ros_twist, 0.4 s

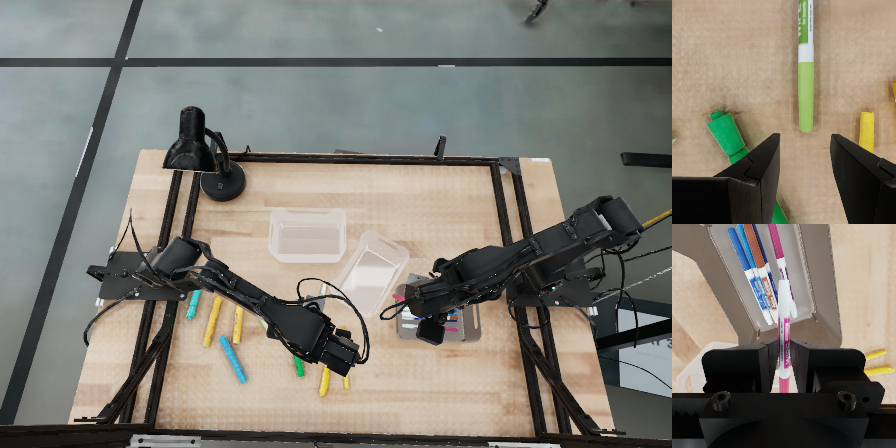R -94 -172 123, 1 19 -98, -95 32 6, 9. L -141 81 53, 22 -3 -98, -19 -98 -1, 25. Camera -321 27 1023, 43 0 -90, 2 -100 1

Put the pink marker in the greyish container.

right_twist: {linear: {x: 0.005, y: -0.086, z: -0.009}, angular: {x: -0.38, y: -0.02, z: 0.57}}
right_gripper: {position: 0.000}
left_twist: {linear: {x: 0.003, y: 0.000, z: -0.002}, angular: {x: 0.01, y: 0.00, z: -0.01}}
left_gripper: {position: 0.025}
